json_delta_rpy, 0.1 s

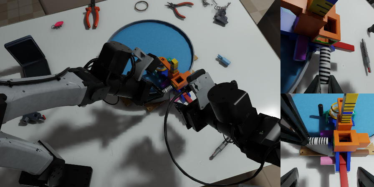R 223 -43 130, 61 57 -55, 68 -73 1, 68. L 248 38 102, 23 -74 -63, -61 -62 50, 12. Camera -88 -1 737, 46 12 -88, 13 -99 -7

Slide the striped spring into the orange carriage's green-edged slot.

{"right": {"grip": 0.69}, "left": {"position": {"x": 1.1, "y": -2.3, "z": -0.1}, "rotation": {"roll": -0.3, "pitch": -0.1, "yaw": -0.1}, "grip": 0.00}}
